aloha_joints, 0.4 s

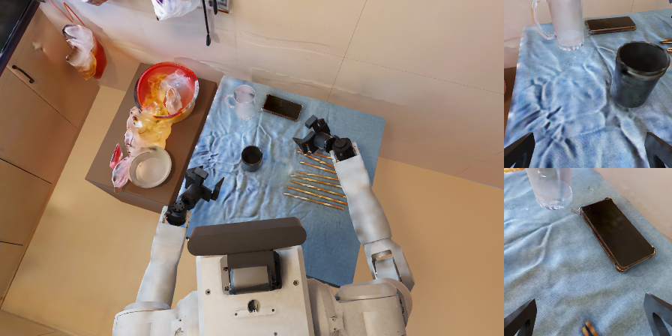R joints -2 -29 9 92 -8 -28 35, 617 -245 102, 65 50 -57, 63 -78 3, 89. L joints -19 20 -10 -116 4 26 22, 472 117 133, 72 -54 -44, -60 -80 -2, 89. Camera 78 -6 1330, 32 -2 -95, -10 -99 -1
[-0.338, 0.352, -0.169, -2.023, 0.077, 0.460, 0.390, 0.99, -0.031, -0.499, 0.152, 1.609, -0.134, -0.487, 0.606, 0.99]

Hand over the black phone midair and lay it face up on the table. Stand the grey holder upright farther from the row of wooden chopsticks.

[-0.278, 0.387, -0.214, -1.982, 0.077, 0.459, 0.461, 1.00, -0.173, -0.534, 0.226, 1.460, -0.114, -0.422, 0.725, 0.98]
